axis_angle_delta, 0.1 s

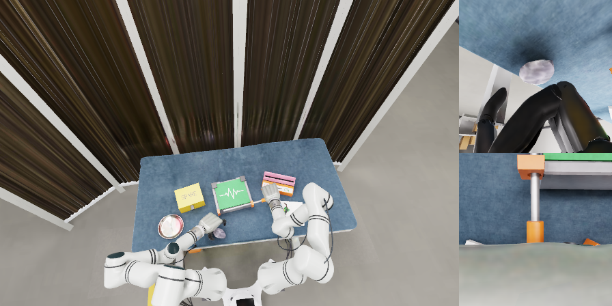R 392 -191 71, -3 20 -98, 99 15 0, 17, tips -16 98 106, -35 114 133, -30 86 77, -42 85 60, -61 80 54. L 252 88 53, -36 -37 -86, 71 -70 0, 81, tips 15 79 130, 33 146 144, 31 83 84, 45 84 68, 61 80 58. Camera -95 34 1296, 55 -3 -83, -10 -99 -3

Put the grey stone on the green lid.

right position: -0.1 0.5 0.0; rotation: -0.02 0.72 0.69 0.2; gripper: 0.0; thumb: 0.0 0.0 0.1; index: 0.0 0.0 0.0; middle: 0.0 0.0 0.0
left gripper: 8.6; thumb: 0.0 0.0 0.0; index: 0.0 -0.1 0.0; little: 0.0 0.0 0.0
